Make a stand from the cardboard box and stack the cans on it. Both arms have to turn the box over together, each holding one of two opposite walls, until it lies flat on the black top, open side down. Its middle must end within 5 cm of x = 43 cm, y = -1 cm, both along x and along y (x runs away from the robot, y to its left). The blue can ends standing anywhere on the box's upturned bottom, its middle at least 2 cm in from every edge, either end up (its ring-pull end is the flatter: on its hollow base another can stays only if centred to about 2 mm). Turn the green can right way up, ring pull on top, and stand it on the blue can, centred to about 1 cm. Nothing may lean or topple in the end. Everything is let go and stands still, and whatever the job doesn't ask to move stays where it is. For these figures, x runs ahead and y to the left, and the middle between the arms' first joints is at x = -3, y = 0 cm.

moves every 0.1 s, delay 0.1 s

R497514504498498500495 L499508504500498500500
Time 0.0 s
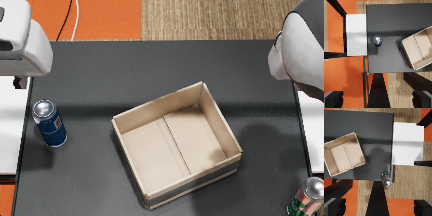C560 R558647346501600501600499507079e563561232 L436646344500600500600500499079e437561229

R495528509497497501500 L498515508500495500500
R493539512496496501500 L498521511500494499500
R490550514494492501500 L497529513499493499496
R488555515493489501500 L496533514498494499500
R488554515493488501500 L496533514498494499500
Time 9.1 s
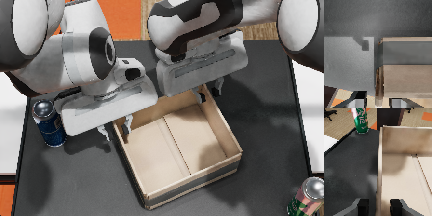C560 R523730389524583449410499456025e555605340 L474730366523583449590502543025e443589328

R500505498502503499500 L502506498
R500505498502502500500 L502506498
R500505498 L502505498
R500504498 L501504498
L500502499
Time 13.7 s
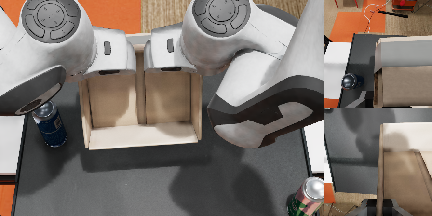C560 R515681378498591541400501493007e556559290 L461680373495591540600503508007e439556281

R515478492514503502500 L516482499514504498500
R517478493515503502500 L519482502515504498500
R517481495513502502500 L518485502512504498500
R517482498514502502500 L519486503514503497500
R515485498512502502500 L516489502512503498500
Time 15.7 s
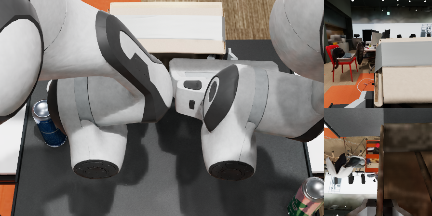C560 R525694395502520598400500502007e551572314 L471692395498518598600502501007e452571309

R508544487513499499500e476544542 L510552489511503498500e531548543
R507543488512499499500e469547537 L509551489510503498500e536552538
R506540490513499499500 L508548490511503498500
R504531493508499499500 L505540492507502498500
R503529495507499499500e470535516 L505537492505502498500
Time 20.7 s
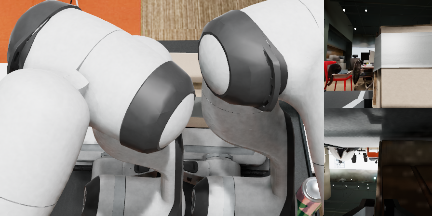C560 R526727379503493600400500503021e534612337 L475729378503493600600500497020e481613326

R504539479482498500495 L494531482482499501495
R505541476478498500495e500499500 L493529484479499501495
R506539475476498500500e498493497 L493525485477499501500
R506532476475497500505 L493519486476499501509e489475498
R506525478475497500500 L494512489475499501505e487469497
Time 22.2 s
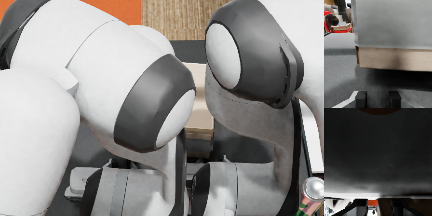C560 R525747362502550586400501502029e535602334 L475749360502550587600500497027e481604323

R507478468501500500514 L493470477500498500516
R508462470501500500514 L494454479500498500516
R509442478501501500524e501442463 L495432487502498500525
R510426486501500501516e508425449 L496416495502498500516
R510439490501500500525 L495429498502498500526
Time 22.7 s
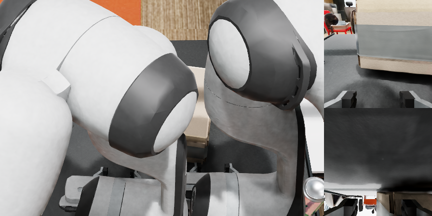C560 R525736354502551586400501502061e536593328 L474739353503551586600499497060e479594317

R509435493501500500515 L495424502501498501515
R508434495501500500509 L493422504501498502511
R507452495 L492440504501498503500
R506468494 L491456503502499503500
R506485492 L491473502502499503500
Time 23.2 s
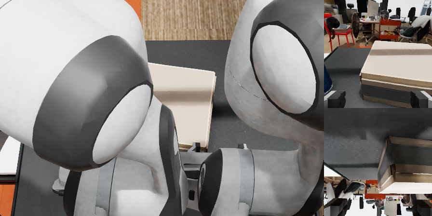C560 R525715356501550587400499501076e541573313 L475718354504551586600497497075e470576306

R506498490 L491486501501499503500
R506505491 L491493501500499503500
R507507491 L491494502500499504500
R507506493 L491494502501498503500
R506505495 L491494502501498502500
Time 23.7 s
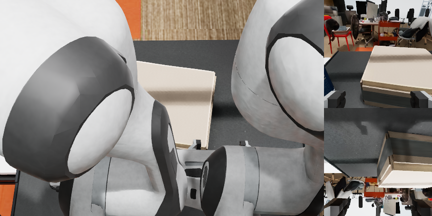C560 R526713354500550586400499501076e542570308 L475716353503551586600499497075e467572303

R505504498 L492494502
R503504500 L495495501
R502503501 L497496500
R501503501 L500498499
R501502501
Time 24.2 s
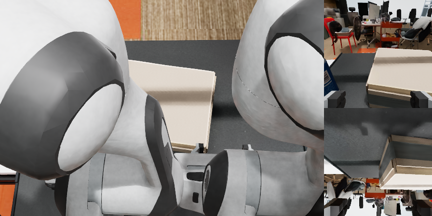C560 R527714353501550586400500501076e542570309 L473714354501550587600500499075e466571302

R500501502 L502502499
R499501502 L502502499
R499500502 L502502499
R498500502 L502502499
R498500502 L502502499
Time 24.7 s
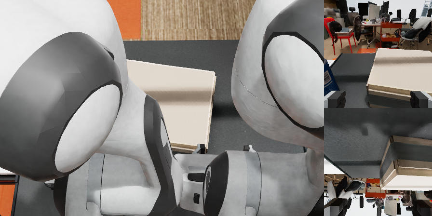C560 R527714353502550587400501501076e541571309 L473714354501550587600500498075e465571302

R498500502 L502502500
L501502500
L501502500
L501502500
L501502500
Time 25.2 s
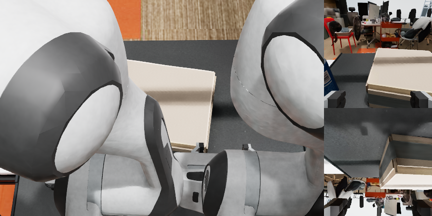C560 R527714353501550587400500502076e541571309 L473714354502550587600500498075e464570301

hold
R498498499499506496500 L503491507493498496500
R495496498498512491500 L505479514486496492500
R490493497497516487500 L507466523481493489500
R484491496496517486500 L506452532480492487500
R483491496494517486500 L504444535481492488500
R500500500500500500500 L500500500500500500500
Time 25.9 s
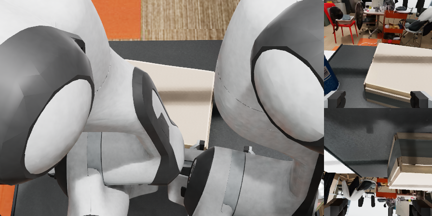C560 R528713353517549585402506516076e539571308 L474712355500561579600496503075e461567299

R500500500500500500500 L500500500
R498501500500497501500 L498499501
R498501499500497501500
R498500500500497501500
R498500500500497501500
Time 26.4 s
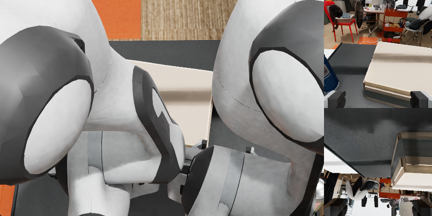C560 R528713353520549584402507519076e538571308 L474712355500562578600496503075e461567299

R498500500500497501500
R498500500500497501500
hold
hold
hold
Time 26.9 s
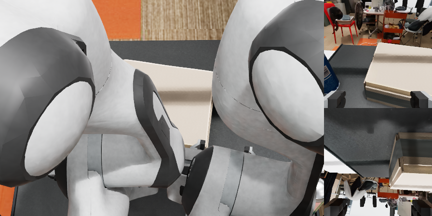C560 R527714353518549585402507517076e538571308 L474712355500561579600496503075e461567299

R502499500
R502499500
R503499499
R503499499
R502499499
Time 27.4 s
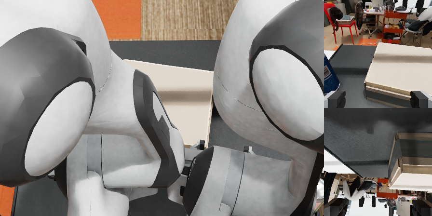C560 R528714353518550585402507517076e539571308 L474712355500561579600496503075e461567299

hold
hold
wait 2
R508497500 L486495501
R517497500 L472489500
R521496500 L467487500
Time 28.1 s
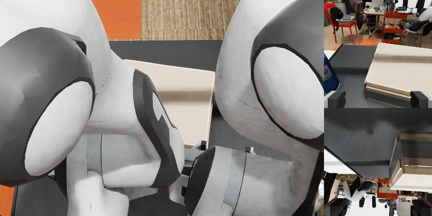C560 R529714353517550585402506516076e539571309 L473712355499561579600496504075e460567298

R525491502502506495500 L475475506494499495500
R525486504503511490500 L488463513490497490500
R519484504504511489500 L497460515490497489500
R518482504503513486500 L501453522490496487500
R517481504502514485500 L502452524489495487500
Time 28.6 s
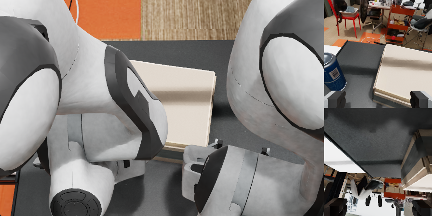C560 R538713353529547583404513526076e541571309 L469705360500569573599488511075e454564295

R512482503502512486500 L500460519489496489500
R510482504501513485500 L499460522488495489500
R510482504500514484500 L499460522487494489500
R508484504499513486500 L498466519489494491500
R508485504498513486500 L499463522488492491500
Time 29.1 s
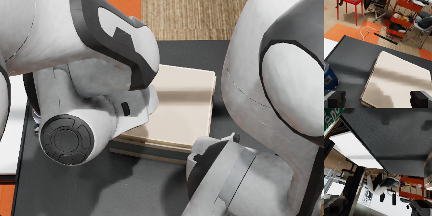C560 R544709354550540577413527542076e540570308 L472693368506579561595476522075e448560291

R510484504497515485500 L499464520488492493500
R507487503498511488500 L498468516490495495500
R503489503498509490500 L496472514492498496500
R505489502497511489500 L501478507494499497500
R503491501497509491500 L504481503495500498500
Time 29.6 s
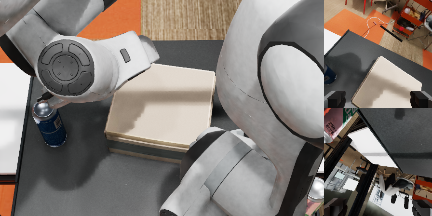C560 R549706355562536570422537551076e540570308 L473684375506585552589472536075e446560291

R499493501498506493500 L500483500495501498500
R496495501498504495500 L496487495496502498500
R502493500497508492500 L497483495496501498500
R501493500497508492500 L498479496497500497500
R499494501497506494500 L497478495495500497500
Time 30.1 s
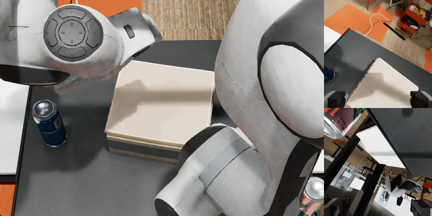C560 R551703355570532564429543556076e540570308 L474680381506588547586472542075e445559288

R498496501497506494500 L497476494495500497500
R503493500495510491500 L498471498492498497500
R503494500496510492500 L498472497493498497500
R505493502494512490500 L502463504490496496500
R505494502494512490500 L505463506491496496500
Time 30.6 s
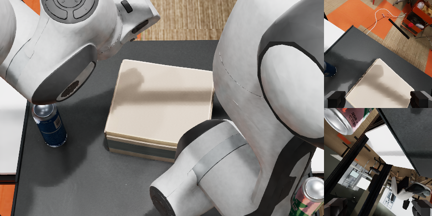C560 R553701355576529558436549560076e540570308 L474675383505592539582474552075e444557283

R508493501492515489500 L507457514490495496500
R511493502491517488500 L508453520489493496500
R510495502491516489500 L505458521490493497500
R506499502473506482500 L503468516493474491500
R502503501454497475500 L500480509495455486500
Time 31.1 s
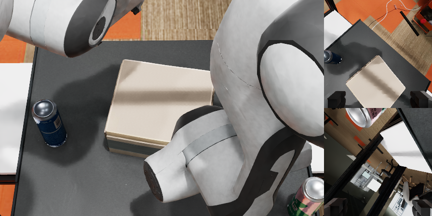C560 R557697356586523545451562561076e540571308 L477663388506597525571478567075e442556280

R500505499441492471500 L498490503496441483500
R500505498453494478500 L497494500497453487500
R499505498450493477500 L496494500497449486500
R498504498452493478500 L485505496501463488500
R497504498451492477500 L475515492505473489500
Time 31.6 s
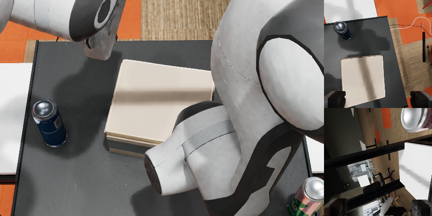C560 R558697356587523543473596503076e540571310 L478662389506597524511475596075e442556280

R496504498453492478500 L466524488509484491500
R496504498464495483500 L468522487508491494500
R496504498464495483500 L466523485508493494500
R496504498462495482500 L466523486509494494500
R497504498458494480500 L463525486510495494500
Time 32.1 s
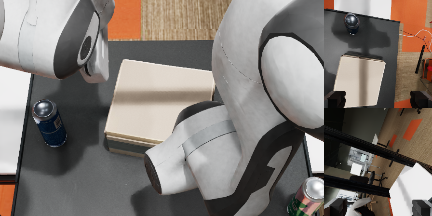C560 R558697356587523543496591459076e541571310 L470670385510594532493469595075e441556280

R497504499466496484500 L468521488509498497500
R497504499465496484500 L468523487509499498500
R496504499463495483500e494505504 L472518491508500499500
R496504499471497487500e493505504 L475518491508500499500e514506514
R496504499469496486500 L474518493507500499500e512506517
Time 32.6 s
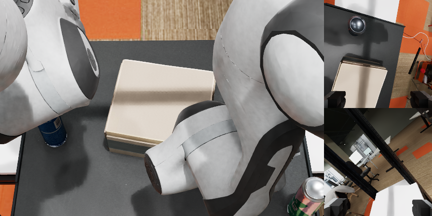C560 R558697356588523542522560423076e541571310 L460679379515591540483463591075e445557283

R496504498477498490500 L475519493508499499500e510507520
R496504498482500491500 L476517496507499500500e506507520
R494511488487501493500 L471521495507498499500e502507522
R494511488491502494500 L475518499506499500500
R493517478492503493500 L470522498507499498500
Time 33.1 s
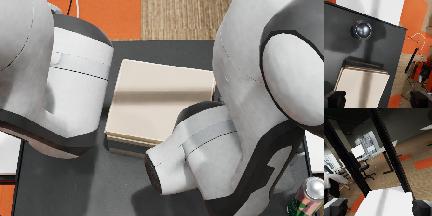C560 R558698355588523542530542414076e540572311 L455685374518588545479459589075e448559287

R491520470492503492500 L465525497508498497500
R491518472493502492500 L467520498507499499500
R489519469494502492500 L462521496507498498500
R490519466494502491500 L461524492507497497500
R490521461495502491500 L460528486507497495500
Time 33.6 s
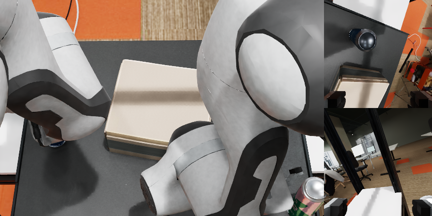C560 R557704347589521540532534412076e536577314 L448693373521583552473454584075e447561292

R491517468496502492500 L464524486506498497500
R491520467496502492500 L464525484506498496500
R491521466495503491500 L465526484507497494500
R490523464495503490500 L463530482508496492500
R490520471496503491500 L468525483507497495500
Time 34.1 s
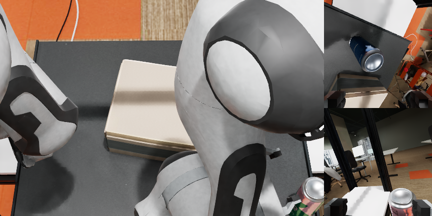C560 R556711335590517539535525410076e530585319 L437704369527575560462451578075e445564299

R490527474494503489500 L467528483507496493500
R491534476492503486500 L469531484508495490500
R492534479492504486500 L472529485508496490500
R500540487490504483500 L474531485509496487500
R507542494488504481500 L478530486509496486500
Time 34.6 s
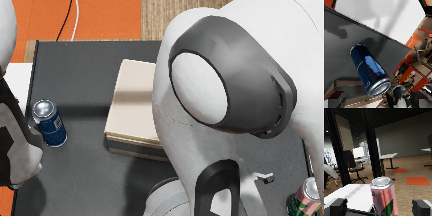C560 R554720327591511539537514408076e523597324 L428714365532564569449450570075e442571310

R509534499489505483500 L484523489507498488500
R507524501493504487500 L490521490506498485500
R501513501496503491500 L496518493506499482500
R497504501498502493500 L500516497507499477500
R495500502498502495500 L501516499507499475500
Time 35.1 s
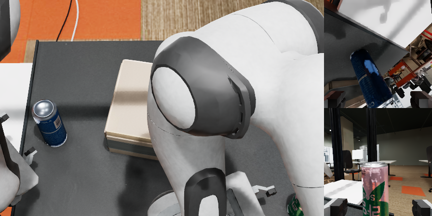C560 R558729326593504536536503407076e519610329 L425721363540548578435454561075e437582322

R495498501498502495500 L500516500506500473500
R496498501498502495500 L500516501506501473500
R497498500499501496500 L500515501505502472500
R498500499500501497500 L501514502505503472500
L501513502504504472500e455543515
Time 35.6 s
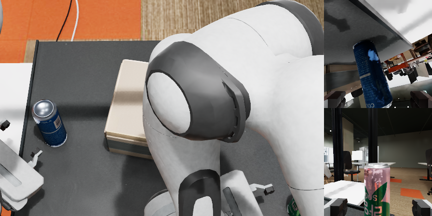C560 R556728327594501535535500406076e518611328 L426725363551526582422473557075e427595331

R501502499 L501512502504504472500e455543512
R502502499 L500508502503503479500
R502501500 L499507502504504480500
L500506502504505479500
L501503502503505482500
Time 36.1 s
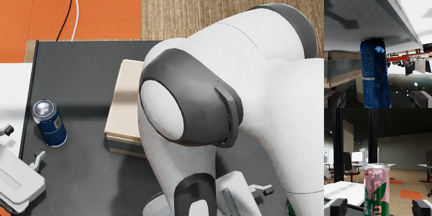C560 R556729327594500535535500406076e516612328 L427729364558507581419493558075e418608336

L499503501502503488500
L498501500502502493500
L498498499502502496500
L498495499502502497500
L498494499502502498500
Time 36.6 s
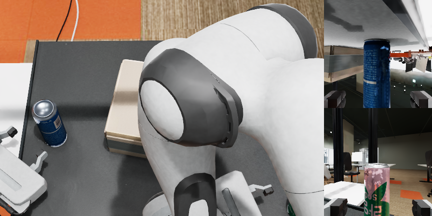C560 R556729327594500535535500406076e516612328 L427731364560501580420500560075e414614337

L497495500
L497496500
L499497500
L501498500
L502498500
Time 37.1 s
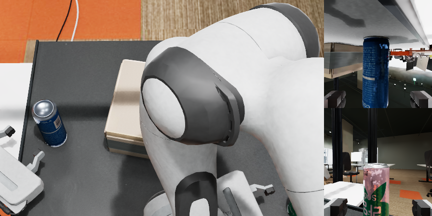C560 R557729327594500534534500406076e517612328 L426730364560499580420501560075e411614336

L503498500
L502499500
hold
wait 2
L510500510
L518502518
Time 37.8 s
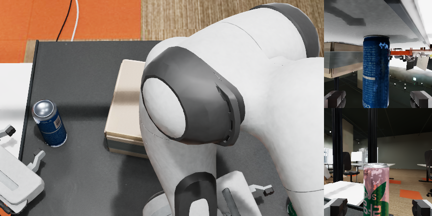C560 R556729327594500534534500406076e517612328 L426730365561498580420500561075e412613336

L522503524
L521505526
L517506525
L512506521498498501500
L508506518497497500500
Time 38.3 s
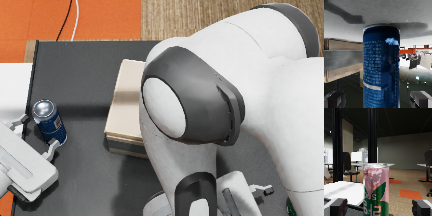C560 R556729327594500534534500406076e517612328 L435729372563497578422499563075e415612336

L505506515497497500500
L502506513497497500500
L502505512497497499500
L503505513497497499500
L504505513496497499500
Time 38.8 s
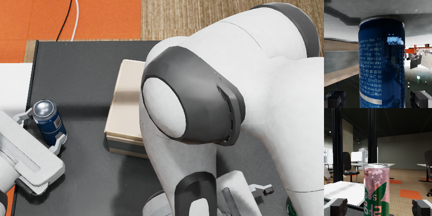C560 R556729327594500534534500406076e517612328 L437729375563497578422498563075e416612337

L503505512496497499500
L502505510496497499500
L500505508496497499500
L498505507496497499500
L498505506496497499500
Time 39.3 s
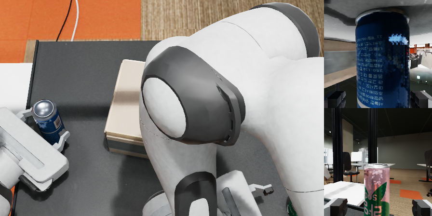C560 R556729327594500534534500406076e517612328 L438730376563497578422497563075e417612337

L498505506496497499500
L499504505497498499500
L500502503
L500501502
hold
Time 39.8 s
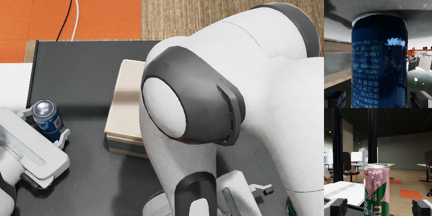C560 R556729327594500534534500406076e517612328 L438731378561499579421500561075e418612337

hold
hold
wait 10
L500500499500500500495
L500500500500500500495
L500500500500500500491
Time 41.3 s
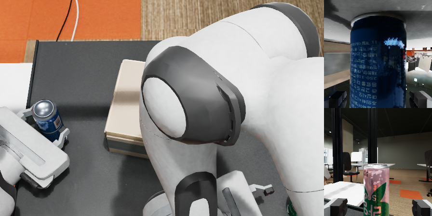C560 R556729327594500534534500406076e517612328 L437731378561500579421500561064e418612337

L500500499500500500491
L500500499500500500491
L500500499500500500491
L500500500500500500491
L500500500500500500495
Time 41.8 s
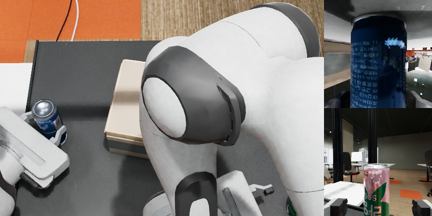C560 R556729327594500534534500406076e517612328 L437731378561500579421500561052e418612337

L500500499500500500495
L500483499500500500495
L500465499500500500506
L503443499499500498500
L507425497497500496500
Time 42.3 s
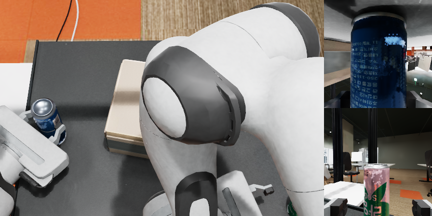C560 R556729327594500534534500406076e517612328 L437727379560499580420500560052e419607335

L519423493493501491500
L529428488489501487500
L538440485486502484500
L543452484485501482500
L533468488475500469500
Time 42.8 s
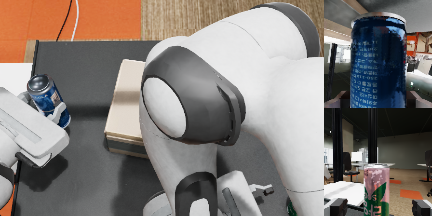C560 R556729327594500534534500406076e517612328 L444705377561499579423520560052e422589326

L521480491466499457500e494478480
L509489495459499448500e486488486
L501493498456498443500
L498493499456497442500
L499493498456498441500
